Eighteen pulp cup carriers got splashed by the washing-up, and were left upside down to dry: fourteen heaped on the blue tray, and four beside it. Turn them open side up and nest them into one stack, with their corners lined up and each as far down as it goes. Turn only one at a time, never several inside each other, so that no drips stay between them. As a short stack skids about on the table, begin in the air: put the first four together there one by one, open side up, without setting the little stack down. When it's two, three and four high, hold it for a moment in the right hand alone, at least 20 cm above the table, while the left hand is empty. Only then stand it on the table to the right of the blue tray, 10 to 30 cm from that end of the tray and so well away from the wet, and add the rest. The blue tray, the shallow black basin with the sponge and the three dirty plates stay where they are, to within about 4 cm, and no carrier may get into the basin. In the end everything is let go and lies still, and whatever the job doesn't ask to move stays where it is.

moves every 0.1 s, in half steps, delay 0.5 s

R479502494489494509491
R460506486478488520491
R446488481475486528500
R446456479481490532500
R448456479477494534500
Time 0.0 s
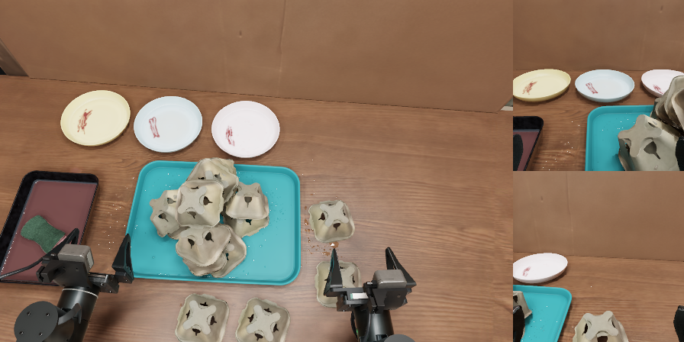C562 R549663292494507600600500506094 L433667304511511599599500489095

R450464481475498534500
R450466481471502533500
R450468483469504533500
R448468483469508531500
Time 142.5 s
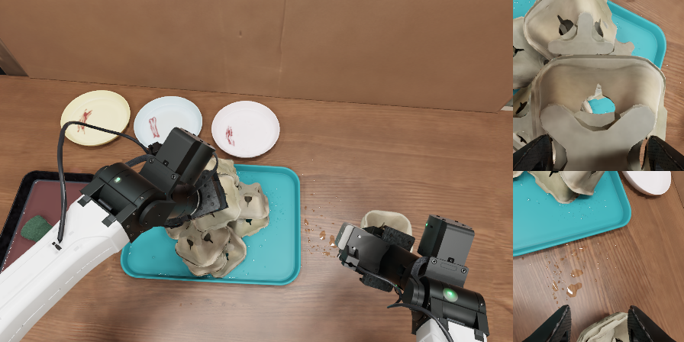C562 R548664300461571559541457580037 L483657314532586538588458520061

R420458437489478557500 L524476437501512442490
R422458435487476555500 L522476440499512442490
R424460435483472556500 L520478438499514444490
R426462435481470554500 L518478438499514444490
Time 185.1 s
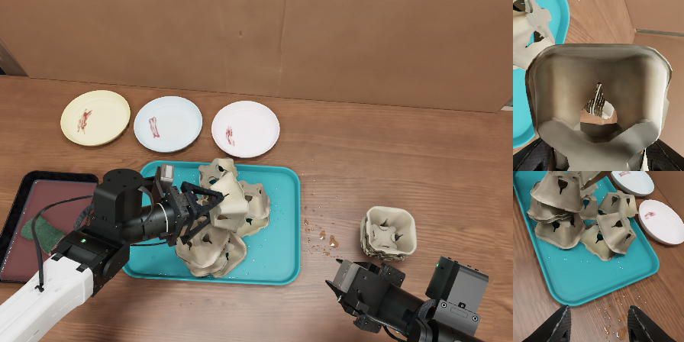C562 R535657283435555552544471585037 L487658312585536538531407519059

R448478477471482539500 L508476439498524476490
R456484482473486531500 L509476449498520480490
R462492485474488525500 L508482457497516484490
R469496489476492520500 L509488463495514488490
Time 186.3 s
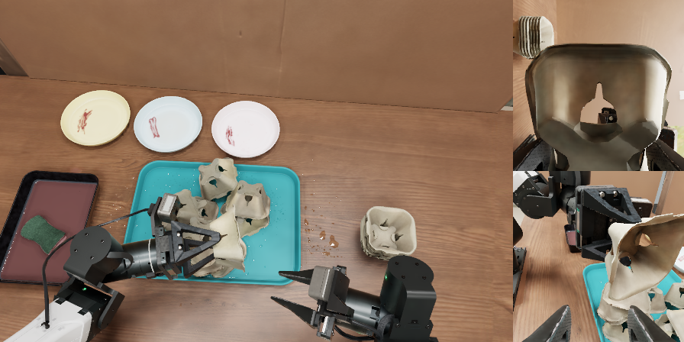C562 R511649276407523528527495596037 L488649292598499518499400501059

R496504504494502501500 L505494487498506498490
R498504504494502501500 L505494489
R498504504 L505494489
R498504504 L505494491
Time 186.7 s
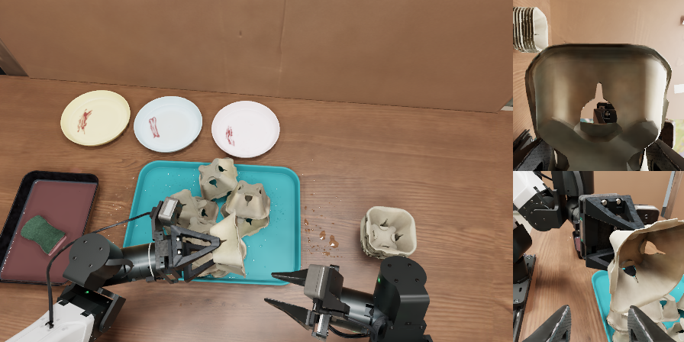C562 R509649276406521525525499597037 L488649290599496516496400502059

R500504504 L503494494
R500504504 L502494496
L500494498
L500494500
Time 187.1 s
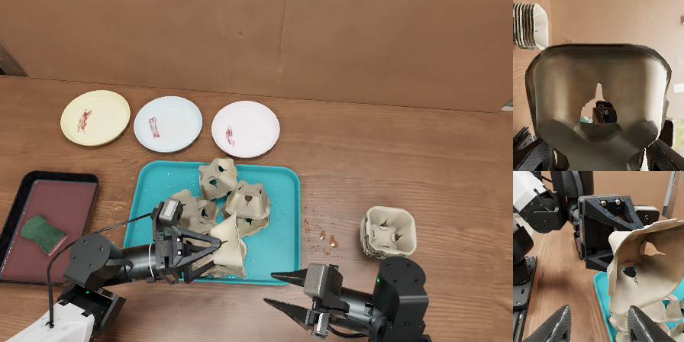C562 R508649276405521525526501597037 L489649289599497514496400503059

L500494500
L500496500
L500496500
hold
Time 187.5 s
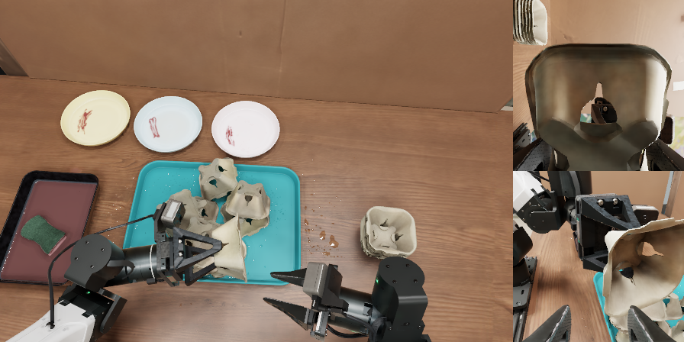C562 R508650276406521525526502596037 L489649289599496513496400504059

hold
hold
hold
R477506512500496500500
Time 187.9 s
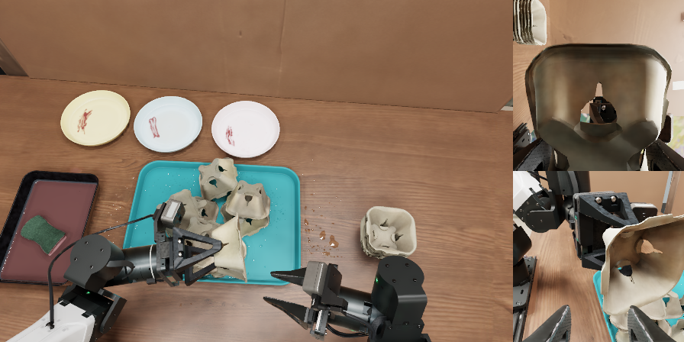C562 R508650276406522525526502596037 L489648288599496513496400503059

R454512524500494502500
R450520525490498501500
R460524522482506500500
R474514519488510499500
R480508518492510499500
R491504513494508499500
R497504510494506501500
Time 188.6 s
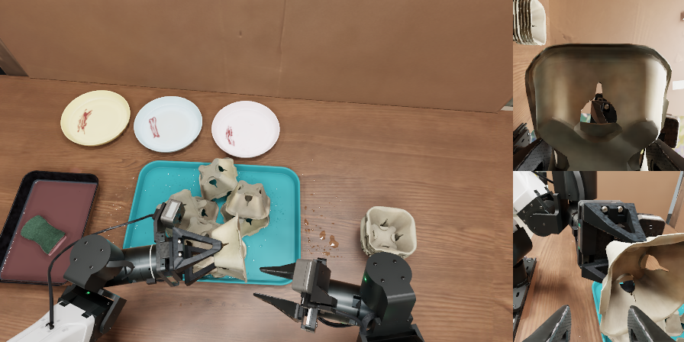C562 R502651278404520520520498598037 L489648288599496513496400503059

R501500506
hold
R500500502498502500462
R500498502500502500462
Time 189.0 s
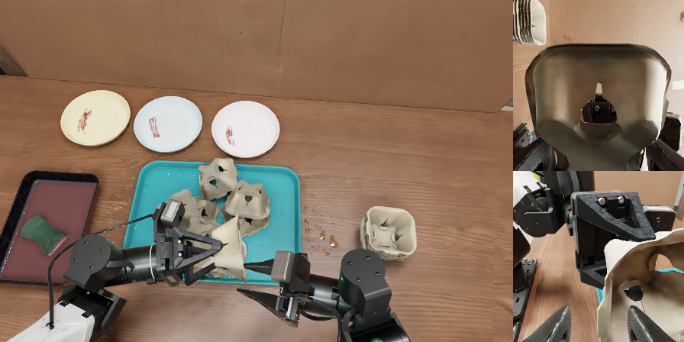C562 R497653280405522521522503598037 L489648288599496513496400503059

R500498502500502500488
R500498500500500500492
R500498500500500500492
R500498500500500500492
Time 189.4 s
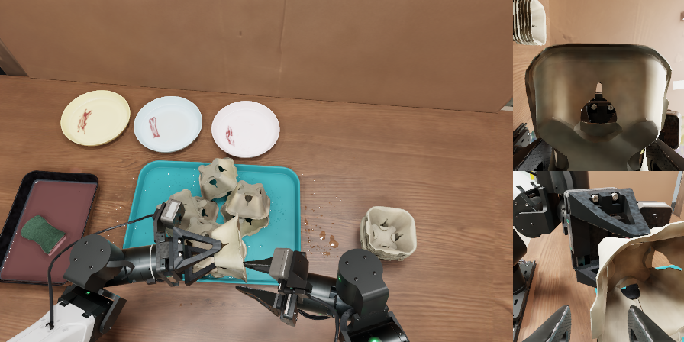C562 R497653281405521522523504597012 L489648288599496513496400503059

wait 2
L478502500500498502528
L456504500498496502528
R520500504505508493492 L450516525495486511522
R541502510509514489492 L456538548488480519500
R546492516517514488492 L469536553492480519500
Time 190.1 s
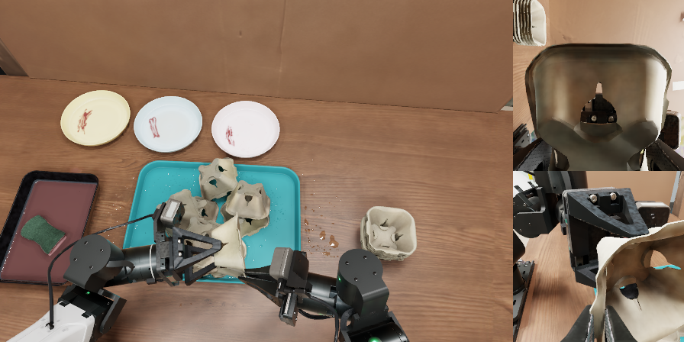C562 R498653281405521522524504597008 L489648289599496513495400503059

R552486523527518483492 L474518569504478520500
R557482525532520477492 L477524580502476526500
R548476524534516479492 L481526574502476524500
R553476527538518472492 L479526580505476530500
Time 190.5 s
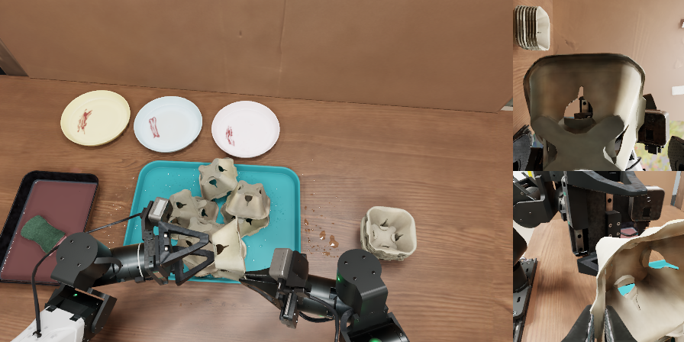C562 R500656280406526524527509596008 L483651291598503519501401511085

R563484530533520467492 L476532587499476536500
R551480527531516471492 L477526576503480530500
R555480529533514467492 L475526579505484534500
R565486528531516461492 L474534583498484540500
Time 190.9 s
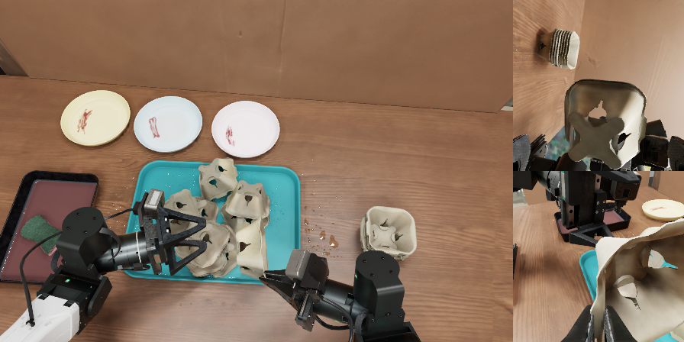C562 R508658282412533535538503593008 L481655300596514526511402515085

R579488533530518453492 L473540595496488549500
R582488537529518447492 L471538597499490550500
R584488536527514445492 L469540595501496552500
R586496536521514442492 L466542592499500552500
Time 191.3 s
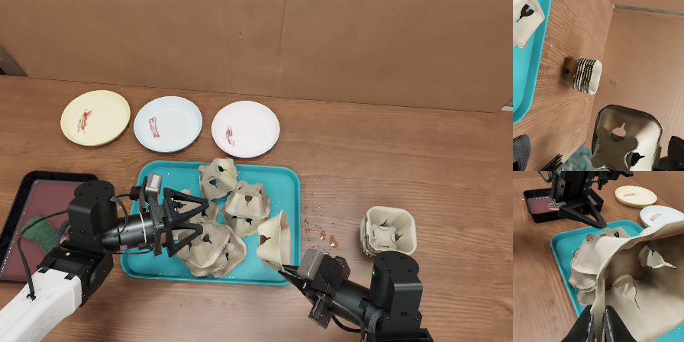C562 R517659284422543545546492588008 L480659310590530531525405520085

R588500536515510440492 L468544589497506553500
R588500534511508441492 L468544587495510553500
R590498534506506439492 L470546583493514551500
R591500532504506439492 L469546579493516549500
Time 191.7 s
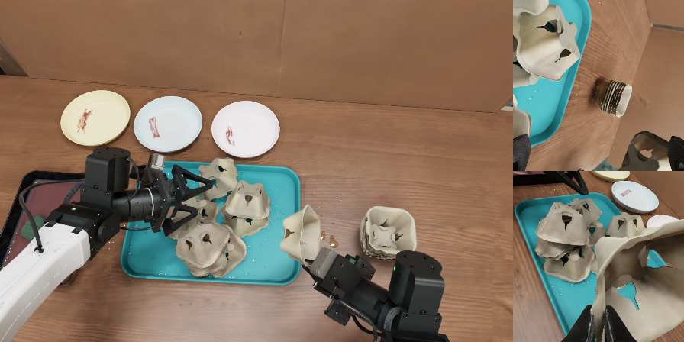C562 R529659288438554557552475581008 L478665323580553529546416529085

R593498531500504440492 L471550575490520547500
R593500529496502440492 L472552571488524545500
R593500529492500440492 L485566560490524539500
R595500527488498441492 L496580549491524535500
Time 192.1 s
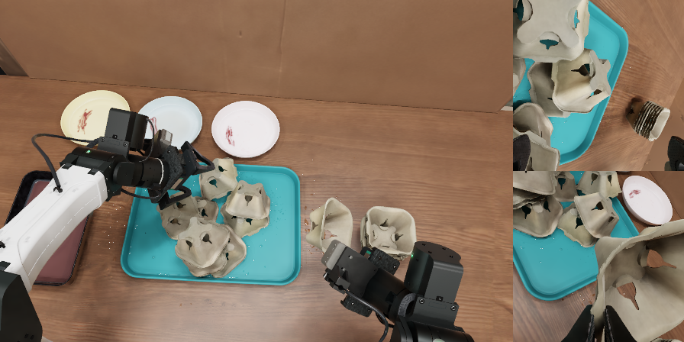C562 R541661291459569560549461578008 L476670335565573520567432532085

R595500525484496441492 L498566522492516525500
R597502523483496443492 L493544509496510516500
R592504522481494448492 L486522501497504510500
R584504518481494452492 L488514503499502508500
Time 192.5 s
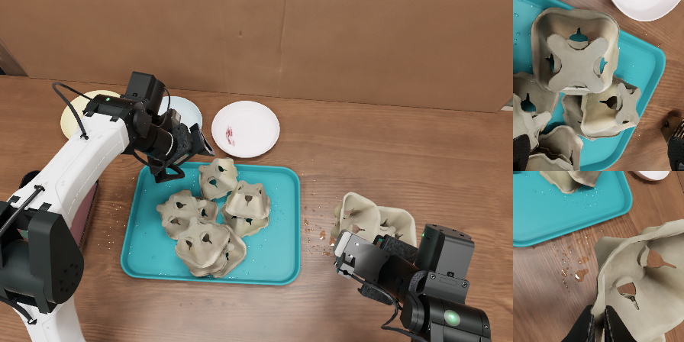C562 R554663296480580556539454580008 L473676347550586507582450528085

R570500516482492459492 L488518499495500507500
R553504511487494469492 L488520497495498507500
R541508510492494477492 L490518499495498507500
R531510509494496482492 L492516499
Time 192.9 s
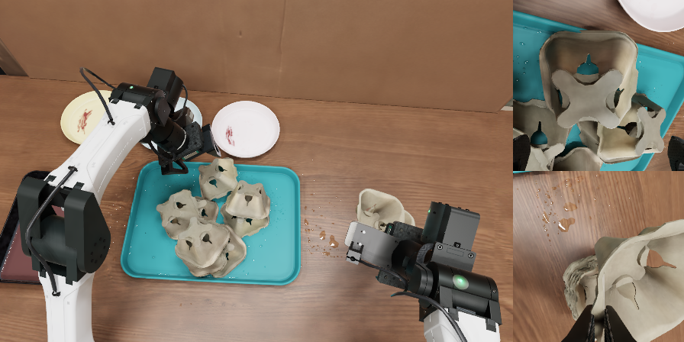C562 R566664299501589546526455586008 L475682350543590502588457522085

R525510508497496486492 L494510501
R521512506497496488492 L496504500
R518516504495496490492
R518522500493496493492
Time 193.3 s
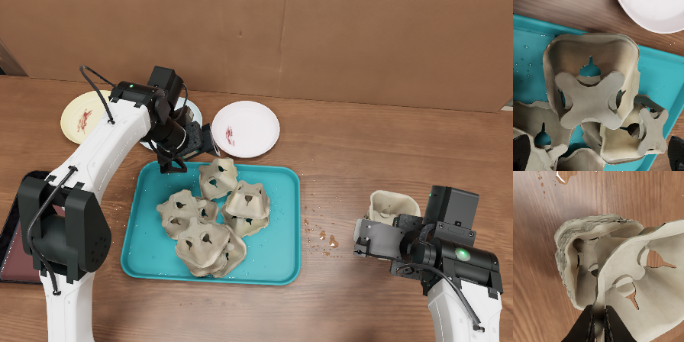C562 R572667301513592537518461590008 L474683350542591501589459522085

R516526499491496493492
R512522499493496493492
R510516499495496494492
R510512497
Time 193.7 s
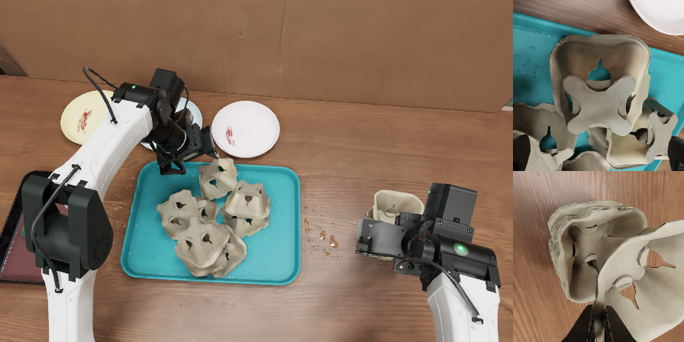C562 R575667302518591537515460590008 L473685349540592500589461523085

R508510499
R508510499
R508510499
R506508497
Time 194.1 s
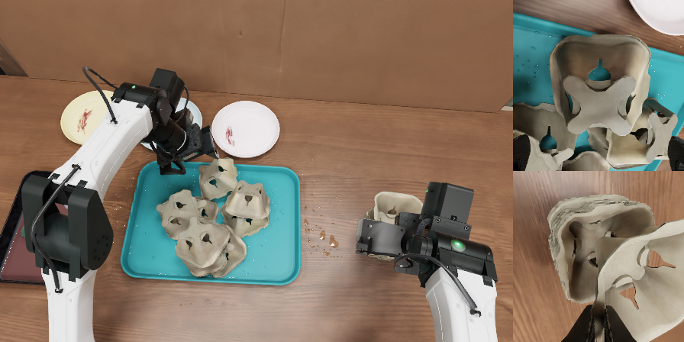C562 R576669302520592535514462591008 L473685349540592500589461523085

R504506498
hold
hold
hold
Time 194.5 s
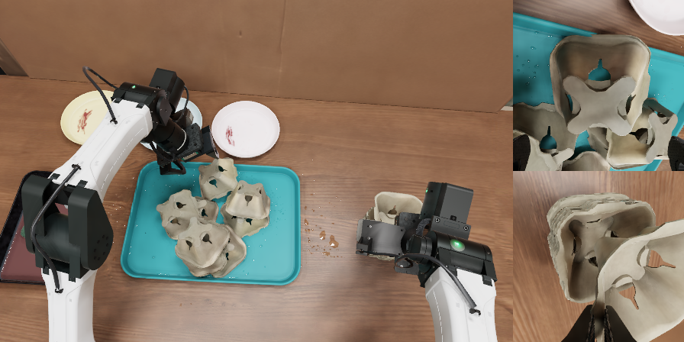C562 R576670303520592535512462592008 L473685349540592500589461523085

hold
hold
hold
R502522500504502500492 L512526501500500496500
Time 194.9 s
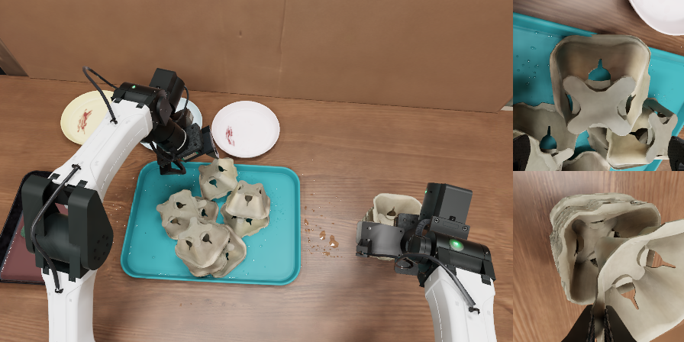C562 R576670302520592535511463592008 L473685349540592500589461523085

R506546497508504499492 L524552504499500492500
R503540492506504499492 L520554498495500494500
R499528490 L521562484490500497500
R498516498 L525564484492500497500
R498514498 L525560484492502499500
R498512498 L520556480490502499500
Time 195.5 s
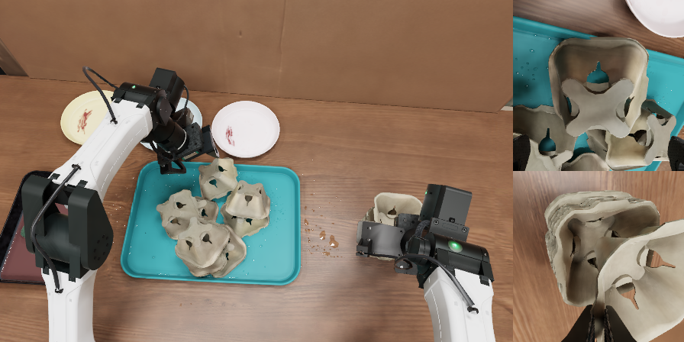C562 R577675303521591537511460591008 L474686352542591504588459522085

L515544485490500499500
R498496500 L511536485492500499500
R498492502 L509530485492500499500
R498492502 L507528485492502499500
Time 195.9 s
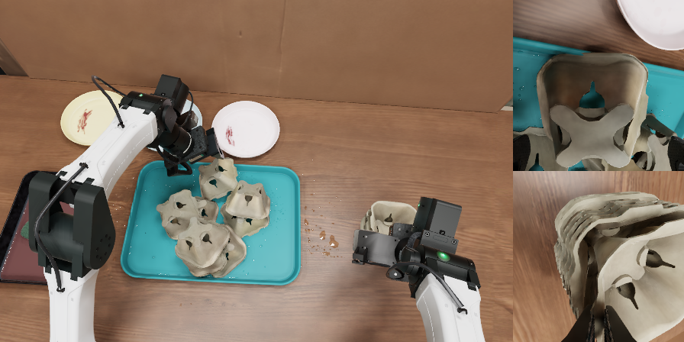C562 R577681302521591537512460591008 L477691352543590503588458522085

R498492502 L506528483492502499500
R498492502 L507526485494502501500
R498492502502502500526 L507524485494502501460
R500492502502502500526 L505514491496502500460
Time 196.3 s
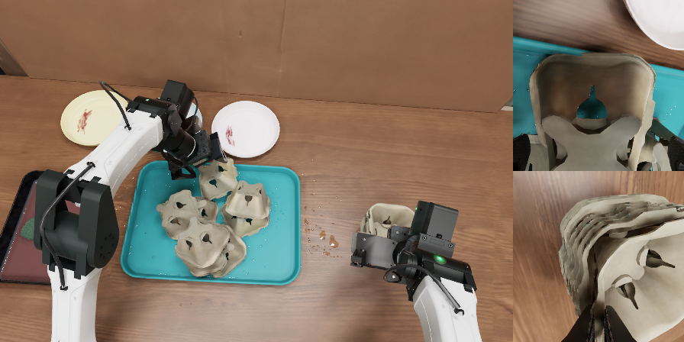C562 R577682302521591537512460591008 L478694352543590503588458523085

R500492502502502500517 L502506498498500500460
R500496502 L500504498500500500460
R500496502 L500504500500500500460
R500496502 L500504498498500500460
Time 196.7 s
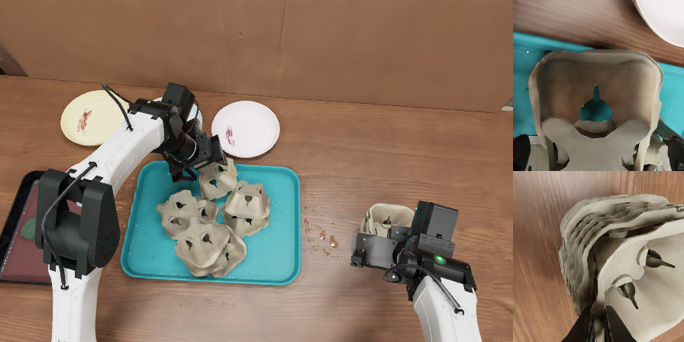C562 R577682301521590537512460591015 L478696350543590500588458524064

R500496502 L503486506504500498490
R502496502 L505470516510500497490
R493458489504500504505 L499446512510500497490
R486422475505500508505 L493424509510500497490
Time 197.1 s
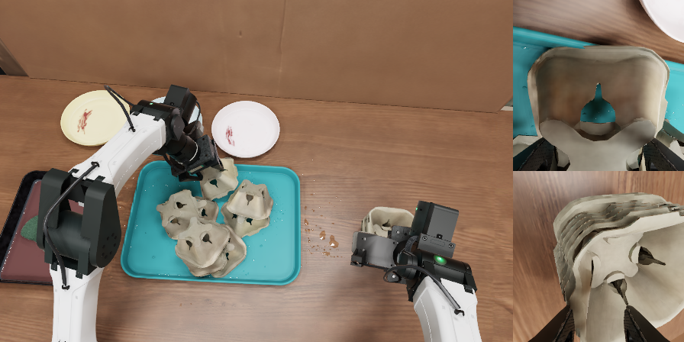C562 R577682302522590537513460591032 L479696350543590500588459524056

R471406491518500518500 L488400505513496491490
R461412510529500529500 L486378505521492486490
R439442514528498544500 L489368491526488477490
R425454517525496550500 L488372481529482471490
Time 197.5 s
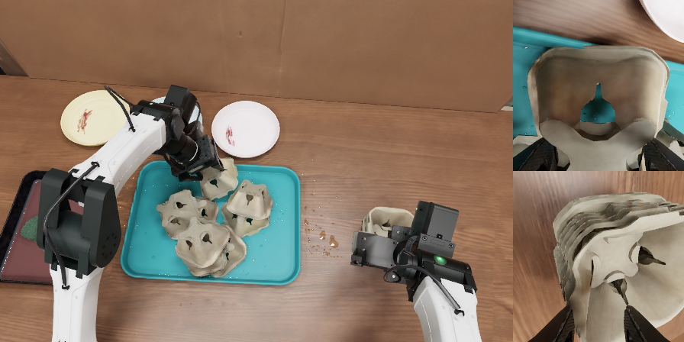C562 R577682300521591535513462592035 L479696350543590500588459524056

R416458522523496554500 L491390467527480467490
R412458524523496556500 L496406454521480466490
R408460523522494558500 L501418446517482464490
R402462521520492560500 L503420443517482462490
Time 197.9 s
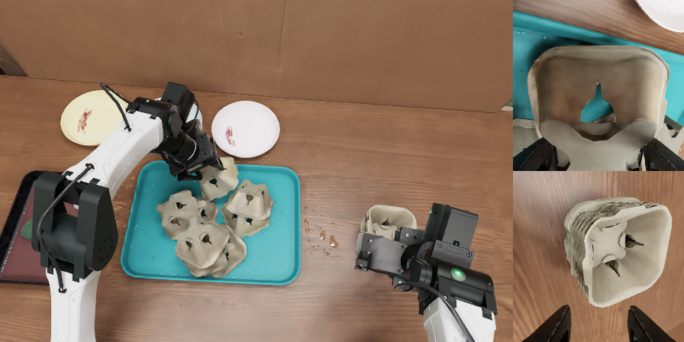C562 R573669297513589543518455588037 L479688348547588503586454523056

R397464518516488561500 L504422439516484460490
R396468508512488561500 L506424437514488460490
R397474494506486562500 L508428435512490461490
R398478481504484562500 L510432433510494459490
